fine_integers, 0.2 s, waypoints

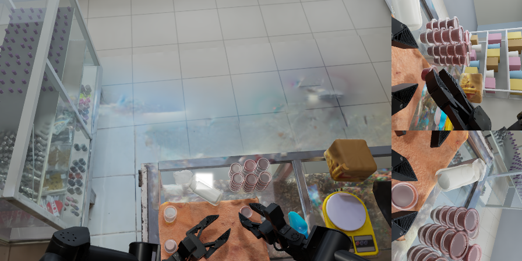R 391 -150 73, 58 49 -64, 64 -76 0, 46. L 344 -62 75, 64 -74 -22, -76 -65 -1, 55. Camera 75 42 1258, 48 0 -88, 1 -100 1
39094,-15011,7350,-24523,-8937,-11420,4637,34410,-6216,7453,19211,-8886,15397,5530

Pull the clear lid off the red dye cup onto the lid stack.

39101,-15014,7347,-24531,-8934,-11422,4094,34534,-7781,7176,19145,-8870,15363,5368
